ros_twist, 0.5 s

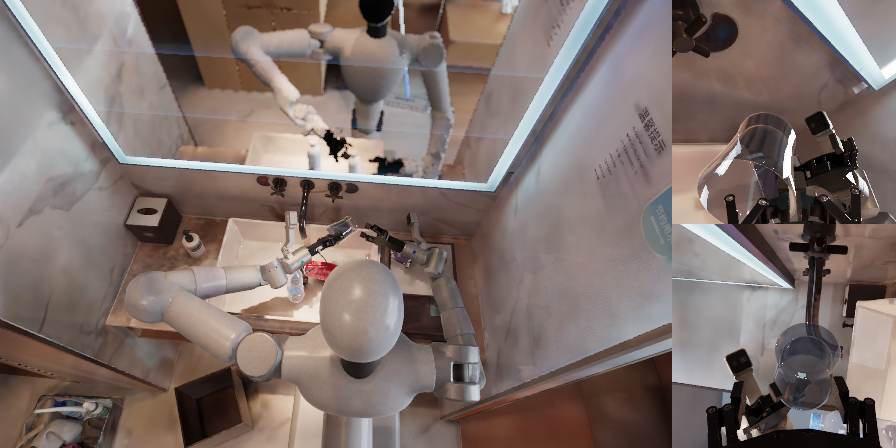R 473 -23 294, 31 93 20, 14 16 -98, 70. L 441 71 315, 68 -71 -17, -38 -54 76, 4. Camera -194 43 1387, 53 3 -85, 7 -100 1

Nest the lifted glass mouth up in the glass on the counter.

right_twist: {linear: {x: -0.021, y: -0.012, z: 0.014}, angular: {x: 0.10, y: -0.02, z: -0.03}}
right_gripper: {position: 0.071}
left_twist: {linear: {x: 0.011, y: 0.178, z: 0.107}, angular: {x: 0.76, y: -0.10, z: -0.70}}
left_gripper: {position: 0.000}
